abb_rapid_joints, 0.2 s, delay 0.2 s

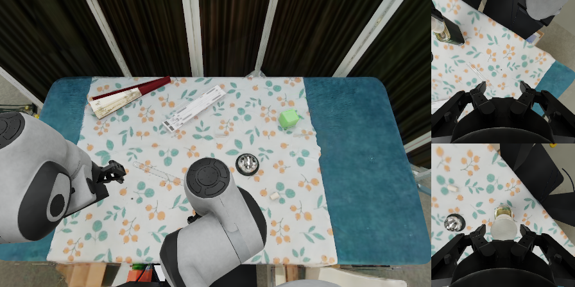R joints 18 -10 19 -157 6 148 119, 316 -20 132, 0 0 -100, -74 68 0, 83. L joints 10 -30 -8 -162 -6 132 110, 344 259 212, 0 0 -100, -52 86 0, 82. Camera 215 -34 818, 40 2 -92, 5 -100 0
T_ROB_R: MoveAbsJ [17.8,-9.8,19.3,-157.4,5.9,147.9,119.4], vmax, fine, tool0;
T_ROB_R: g_MoveTo 83.0;
T_ROB_L: MoveAbsJ [9.6,-30.4,-8.5,-161.5,-5.9,131.5,110.1], vmax, fine, tool0;
T_ROB_L: g_MoveTo 82.3;

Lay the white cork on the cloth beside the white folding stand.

T_ROB_R: MoveAbsJ [18.6,-20.6,17.0,-155.0,8.1,134.8,115.8], vmax, fine, tool0;
T_ROB_R: g_MoveTo 83.4;
T_ROB_L: g_MoveTo 82.4;
